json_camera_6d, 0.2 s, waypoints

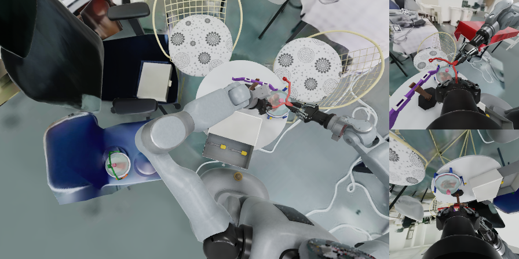R 440 -115 987, -63 -44 64, -69 69 -20, 22. L 355 -101 981, 69 7 72, 17 95 -26, 9. Camera 1141, 0 -12 -99
{"right": {"position": [0.440, -0.115, 0.987], "rotation": [0.351, 0.568, 0.744, -0.692, 0.693, -0.202], "gripper": 0.022}, "left": {"position": [0.355, -0.101, 0.981], "rotation": [0.701, -0.300, -0.647, 0.169, 0.951, -0.259], "gripper": 0.009}}

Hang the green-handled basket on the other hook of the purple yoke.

{"right": {"position": [0.441, -0.115, 0.988], "rotation": [0.350, 0.570, 0.743, -0.694, 0.691, -0.203], "gripper": 0.000}, "left": {"position": [0.347, -0.100, 0.972], "rotation": [0.701, -0.299, -0.647, 0.167, 0.951, -0.259], "gripper": 0.025}}
